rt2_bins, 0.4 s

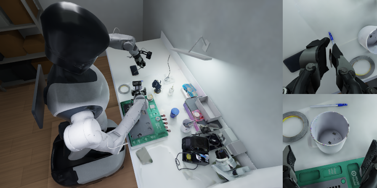R 361 196 116, 18 87 -46, 98 -20 0, 111. L 449 371 203, 37 -20 -91, -47 -88 -1, 3. Camera 173 -505 1085, 17 55 -82, 96 -28 1

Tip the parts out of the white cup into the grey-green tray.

0 132 147 108 137 127 128 36 128 128 128 128 128 128 255
